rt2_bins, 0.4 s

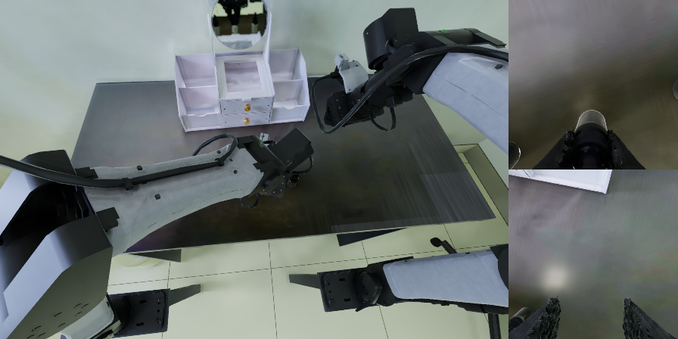R 372 -244 176, 38 8 -92, 21 -98 0, 44. L 269 -65 51, 32 -11 -94, -31 -95 0, 23. Camera 55 1 568, 44 -8 -90, -9 -99 4

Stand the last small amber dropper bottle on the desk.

0 157 150 154 136 98 129 153 128 129 128 129 129 128 136
